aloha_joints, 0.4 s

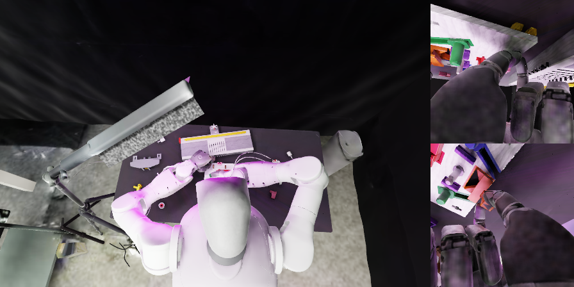R joints 100 -25 -39 105 -132 -1 6, 320 21 54, 25 0 -97, -5 -100 -1, 10, tips -40 -86 194, -40 -103 194, -26 -79 97, -5 -80 91, 14 -85 82. L joints 49 -44 14 88 -127 -9 -3, 444 62 24, 14 -36 -92, 89 -37 28, 0, tips -35 98 185, -37 105 187, -22 83 95, -3 85 90, 15 90 78. Camera 7 29 1301, 40 1 -91, 1 -100 -1
[0.860, -0.769, 0.240, 1.542, -2.216, -0.155, -0.058, 0.00, -0.035, 0.098, 0.185, -0.037, 0.105, 0.187, -0.022, 0.083, 0.095, -0.003, 0.085, 0.090, 0.015, 0.090, 0.078, 1.751, -0.440, -0.679, 1.826, -2.295, -0.024, 0.104, 0.10, -0.040, -0.086, 0.194, -0.040, -0.103, 0.194, -0.026, -0.079, 0.097, -0.005, -0.080, 0.091, 0.014, -0.085, 0.082]

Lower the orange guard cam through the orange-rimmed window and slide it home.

[0.859, -0.767, 0.237, 1.540, -2.215, -0.147, -0.056, 0.00, -0.035, 0.098, 0.185, -0.037, 0.105, 0.187, -0.022, 0.083, 0.095, -0.003, 0.085, 0.090, 0.015, 0.090, 0.078, 1.763, -0.426, -0.700, 1.822, -2.284, -0.039, 0.091, 0.00, -0.040, -0.086, 0.194, -0.040, -0.103, 0.194, -0.026, -0.079, 0.097, -0.005, -0.080, 0.091, 0.014, -0.085, 0.082]
